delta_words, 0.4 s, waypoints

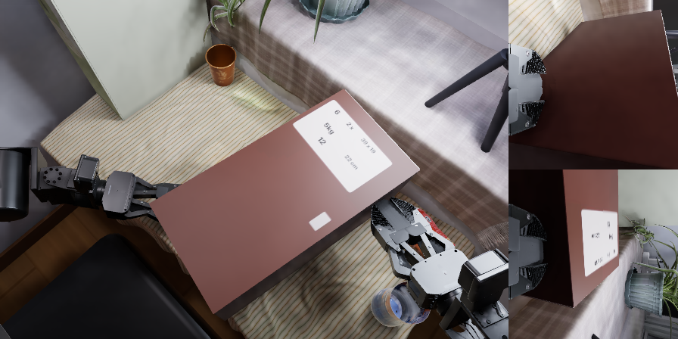R 216 589 196, -35 32 88, 93 -4 38, 0. L -125 704 240, 97 25 -7, -7 0 -100, 0. Camera 768, 0 91 41, 100 0 0

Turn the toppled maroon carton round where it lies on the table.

R right 3 up 2 away 11 tipaway 1 ccw 2 L right 9 up 3 near 20 cw 2
